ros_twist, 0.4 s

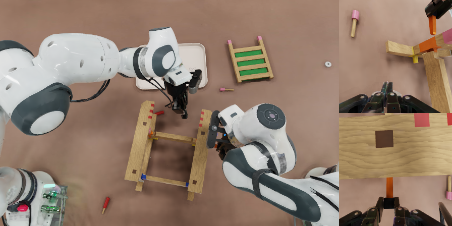R 137 -158 97, 3 18 -98, 97 -23 -1, 19. L 271 -30 54, -57 -23 -79, -81 30 50, 0. Camera -82 7 1034, 35 2 -94, -1 -100 -2

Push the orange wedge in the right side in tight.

right_twist: {linear: {x: 0.004, y: 0.002, z: -0.001}, angular: {x: 0.07, y: -0.02, z: 0.02}}
right_gripper: {position: 0.000}
left_twist: {linear: {x: -0.001, y: 0.002, z: 0.002}, angular: {x: 0.00, y: 0.00, z: 0.00}}
left_gripper: {position: 0.000}
